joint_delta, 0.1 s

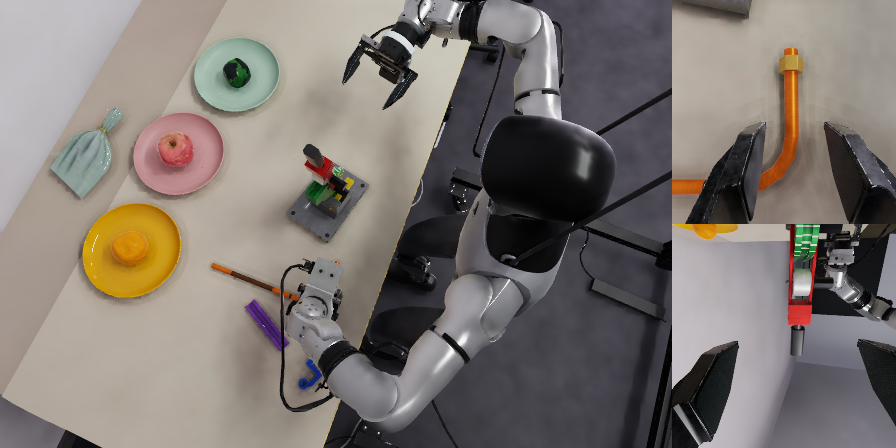R joints -83 -85 94 20 -82 21 -78, 297 -154 215, 19 96 -22, -98 19 -2, 80. L joints -60 82 -78 -4 -36 4 -49, 234 161 24, 1 -53 -85, -100 -3 0, 38. Camera 153 304 972, 12 -27 -96, -91 -40 0

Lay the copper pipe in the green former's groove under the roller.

R500500500500500500500501 L506488495502510504518501
